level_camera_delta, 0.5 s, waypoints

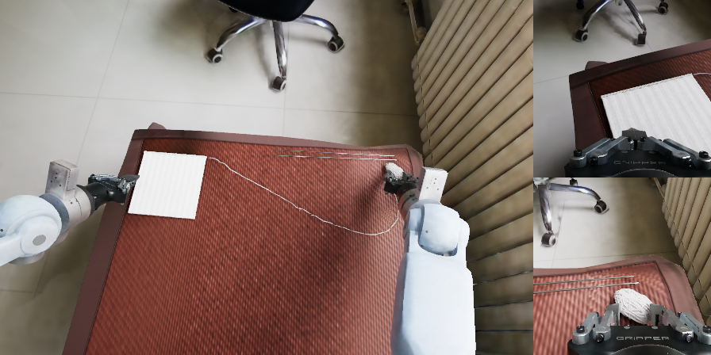R 323 789 369, 11 70 71, 99 0 -16, 34. L -312 752 340, 26 74 62, 92 0 -39, 0. Camera 801, 0 91 41, 100 0 0

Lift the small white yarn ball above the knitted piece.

R498467486501500500466 L500500500500500500500
